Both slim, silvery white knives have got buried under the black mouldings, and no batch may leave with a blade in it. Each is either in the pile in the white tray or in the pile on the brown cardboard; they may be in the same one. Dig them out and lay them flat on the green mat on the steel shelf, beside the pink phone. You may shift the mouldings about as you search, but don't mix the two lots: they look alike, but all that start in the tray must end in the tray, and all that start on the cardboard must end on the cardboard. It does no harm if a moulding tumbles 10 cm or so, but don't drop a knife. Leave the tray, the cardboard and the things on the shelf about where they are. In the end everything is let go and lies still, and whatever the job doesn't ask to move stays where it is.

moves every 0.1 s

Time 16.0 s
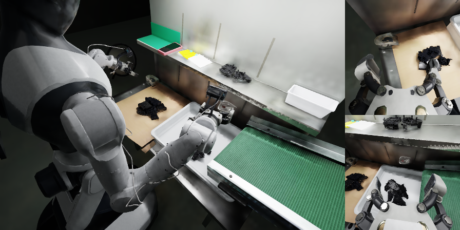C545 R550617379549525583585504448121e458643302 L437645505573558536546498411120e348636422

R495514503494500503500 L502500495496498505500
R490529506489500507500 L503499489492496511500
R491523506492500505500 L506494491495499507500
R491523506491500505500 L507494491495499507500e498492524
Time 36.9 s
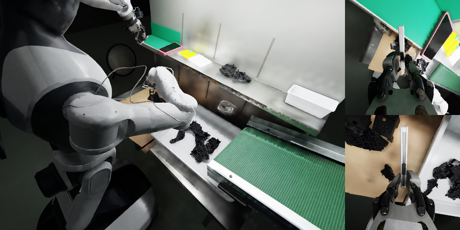C545 R492670446515595528586501450014e505598355 L457594513538589527592468477011e364521461

R496500510e492508506 L521502524499490499490
R497501503 L523504526499490499490
L525505526498489499490
L516504517499493500490
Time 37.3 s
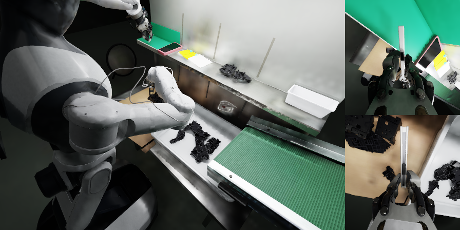C545 R491670448515595528586501449014e504600357 L465595523535589530594466492011e377524464

L516505517500493500490
L520505521499491499490
L521507521499492499490
L515505515499494500490e530510497
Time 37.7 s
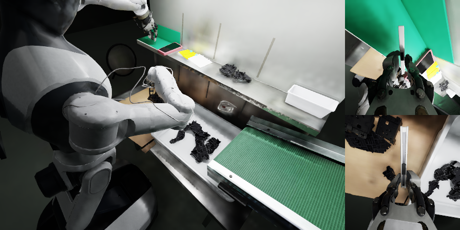C545 R491670448515595528586501449014e504600357 L473597530533589532593464503011e387529465

L511509509499497500490e523507496
Re498506498 L507511509
Re498506498 L504513507
R498501499 L505510504
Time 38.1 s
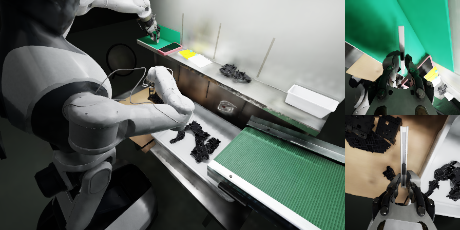C545 R491670448515595528586502450014e503601356 L475601534532589532593464504011e394532464

L505507503500499501490
L504505501
L502505500
L501506499
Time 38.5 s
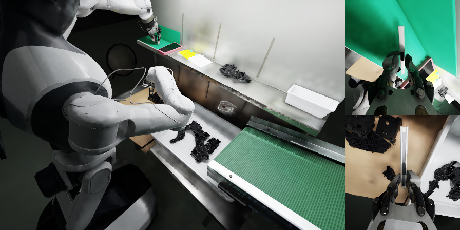C545 R491670448515595528586501450014e503601356 L476603535531589533594465505011e396534464

L501507499e504498497
L501507498e505498496
L499503500
hold
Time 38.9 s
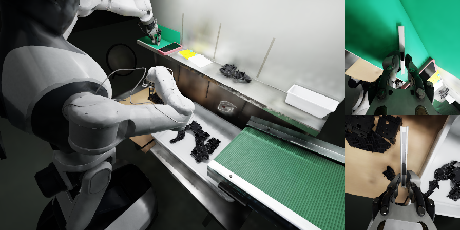C545 R491670448515595528586502450014e503601356 L476605534531589533594465506011e397534464

hold
hold
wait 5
R500515500 L500500500500500500517
R500530500 L500500500500500500517
